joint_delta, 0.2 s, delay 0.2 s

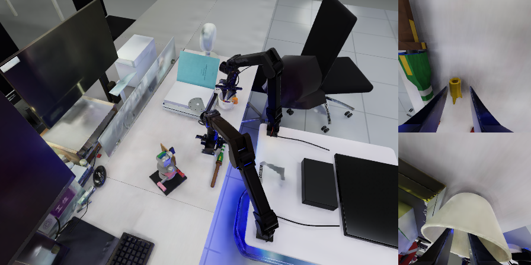R joints -30 104 74 -60 -21 34, 304 -414 49, 12 30 -95, -89 -39 -24, 22. L joints -50 139 123 -76 -5 -139, 307 -46 20, -2 8 -100, 100 -1 -2, 40. Camera 201 627 1023, 16 -60 -79, -97 -26 0

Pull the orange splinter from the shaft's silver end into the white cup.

R498484545428493497501 L476471539432487480501
